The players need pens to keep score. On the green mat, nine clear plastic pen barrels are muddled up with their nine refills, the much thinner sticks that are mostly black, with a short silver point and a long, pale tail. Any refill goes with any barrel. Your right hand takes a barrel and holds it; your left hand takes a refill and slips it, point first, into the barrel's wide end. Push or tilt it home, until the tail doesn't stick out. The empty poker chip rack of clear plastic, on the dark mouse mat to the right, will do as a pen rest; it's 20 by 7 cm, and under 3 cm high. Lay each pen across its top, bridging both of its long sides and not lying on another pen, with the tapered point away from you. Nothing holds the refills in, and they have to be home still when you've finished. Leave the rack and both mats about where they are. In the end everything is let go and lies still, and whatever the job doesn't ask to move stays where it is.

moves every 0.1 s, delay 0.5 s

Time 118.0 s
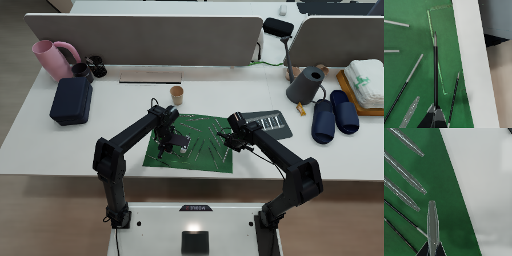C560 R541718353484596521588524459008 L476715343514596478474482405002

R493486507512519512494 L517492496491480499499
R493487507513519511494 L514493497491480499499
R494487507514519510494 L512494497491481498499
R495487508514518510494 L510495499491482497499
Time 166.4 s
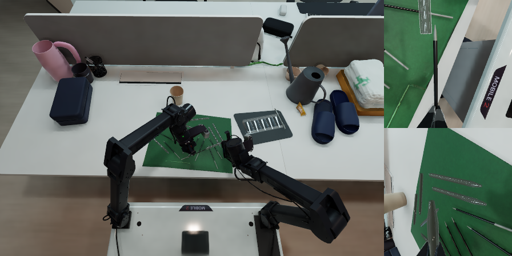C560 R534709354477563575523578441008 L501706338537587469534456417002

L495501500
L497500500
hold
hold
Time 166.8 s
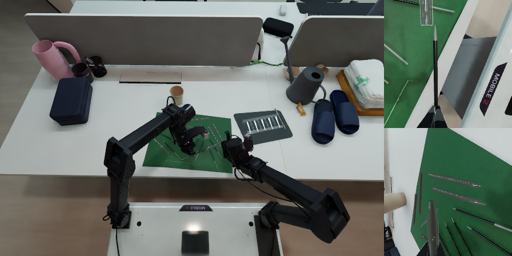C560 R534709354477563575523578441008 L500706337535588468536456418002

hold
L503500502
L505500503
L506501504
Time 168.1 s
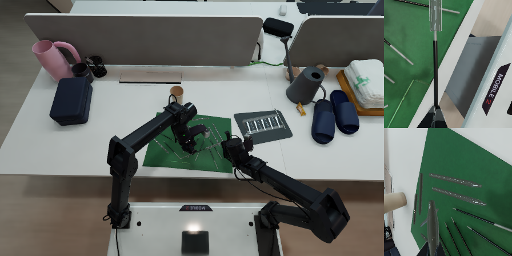C560 R534709354477563575523578441008 L500707339532589468537457417002

R497500498 L504501500
R498500499 L504501500
R498500499 L504501500
R498500499 L504501501
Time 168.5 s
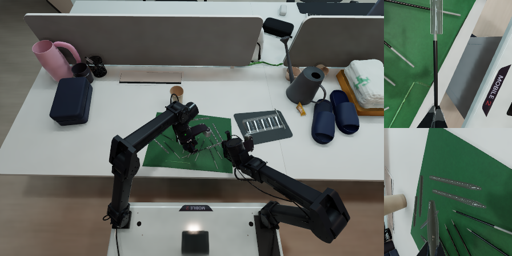C560 R535709355479563575523578442008 L501707339531589468538457418002

R498500499 L504501501
R498499499 L504500501
R498499500 L503500501
R498499500 L503500501
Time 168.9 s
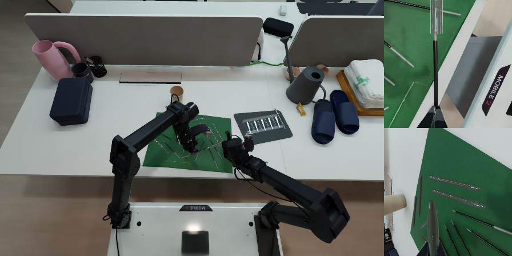C560 R535709355479563575523578441008 L501707339531589468538457418002

R498499500 L503500501
R498499500 L503500501
R497499500 L502499501
R497499499 L502499501
R497499499 L502499500
R497499500 L502499500
R498499499 L502499500
R498499499 L502499500
R498499499 L499499499
R498499500 L495499498
R498499500 L491499496
R498499500 L487498495
L483498494
R503500502 L481499493
R505500502 L482499494
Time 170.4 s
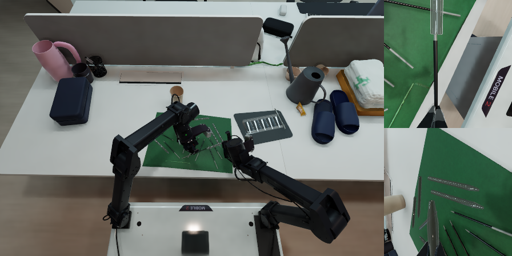C560 R535709354479563575523577441007 L502707339531589468538457418002

R508501503500503497494 L484500494499500504499
R509502502500504497494 L484500493499500505499
R509503501500503497494 L488501495499500505499
R506503501500502497494 L492500497499500505499
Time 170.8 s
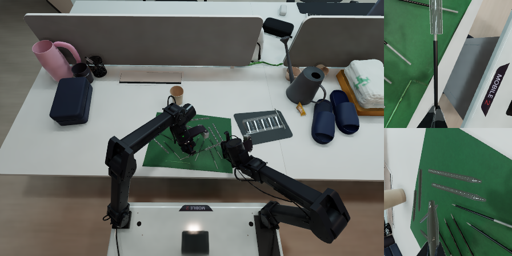C560 R532709354474563574523578442008 L499707338535588468537456418002

R504503500 L492501498499500505499
R502502499 L493502499498500505499
R501502499 L494503498497500506499
L495502497497500506499
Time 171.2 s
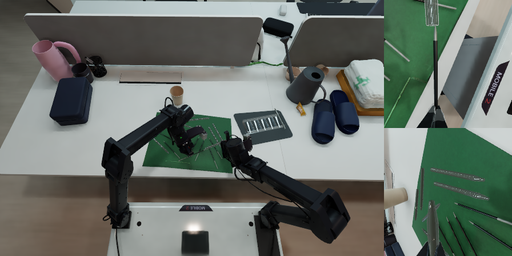C560 R533708354475562574522578442008 L498707337536588469536456417002

L492502495497500506499
L489502495498499506499
L488502495498499506499
L488502495498500506499
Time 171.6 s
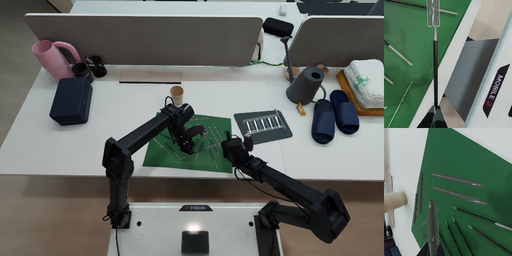C560 R534709354477563575523578442008 L500707338537588470535457417002

L488502495498500505499
L488502495498500505499
L490502496499500505499
L493500498500500503499
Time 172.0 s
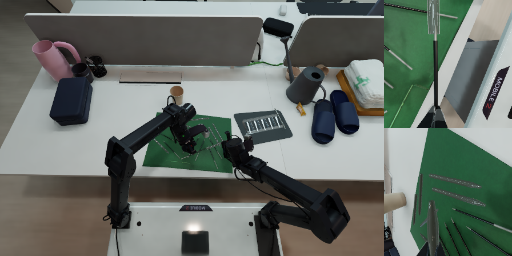C560 R534709354478563575523578442008 L501707339536588470536457417002

L495499499
L498499500
hold
hold
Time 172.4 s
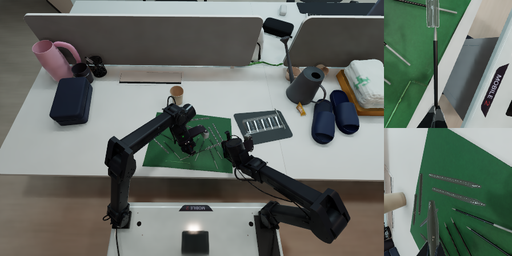C560 R534709354478563575523578442008 L500707337534588468537456418002

hold
hold
L502500500
L504500501
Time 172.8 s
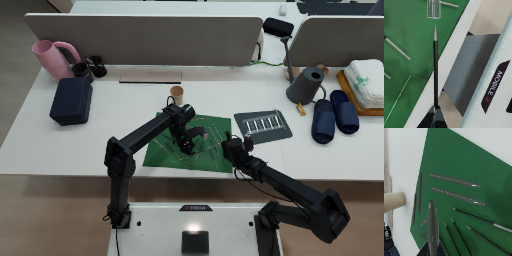C560 R534709354477563575523578442008 L498707337532589468537457418002

L505501502
L505502503
L505503502
L505502501
L504502500
L504502500
L505503502
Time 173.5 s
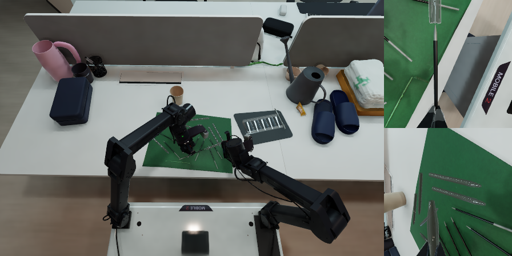C560 R534709354477563574523578442008 L499707338533589469537457418002

L507503502
L506502502
L505502501
L504502501
